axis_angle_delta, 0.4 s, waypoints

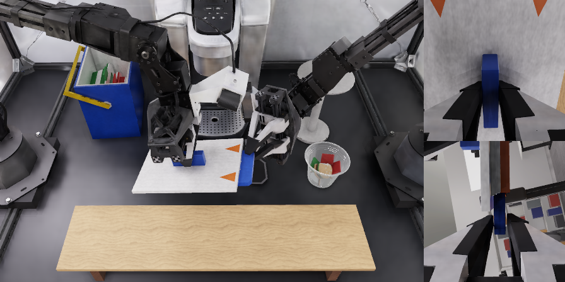R -96 -66 200, -78 63 0, -15 -18 -97, 12. L -111 50 207, -15 -18 -97, -98 15 12, 12. Camera -497 0 668, 68 1 -74, 0 -100 -1

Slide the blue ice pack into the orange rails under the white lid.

right position: 0.0 0.0 0.1; rotation: 0.70 0.71 -0.04 0.7; gripper: 3.0
left rotation: 0.88 -0.47 0.09 0.1; gripper: 0.0
